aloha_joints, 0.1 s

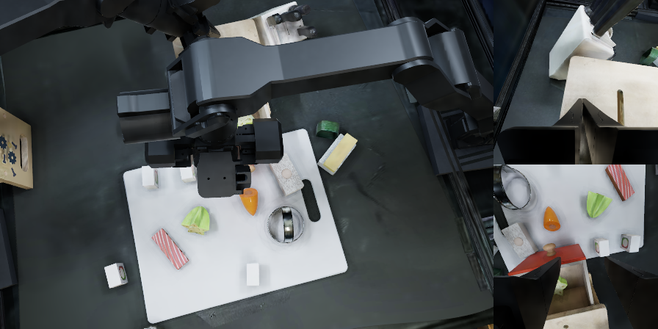R joints 0 134 130 -81 -4 -85, 39 0 129, -6 9 -99, 19 98 8, 54. L joints 26 131 114 -38 16 18, 257 -48 123, 4 -61 -79, -99 -12 4, 0. Camera -119 -11 704, 23 -6 -97, -25 -97 0
[0.456, 2.287, 1.988, -0.671, 0.286, 0.321, 0.00, 0.002, 2.336, 2.267, -1.417, -0.072, -1.487, 0.63]

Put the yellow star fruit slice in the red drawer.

[0.454, 2.311, 2.010, -0.701, 0.294, 0.323, 0.00, 0.042, 2.446, 2.297, -1.266, -0.239, -1.251, 0.63]
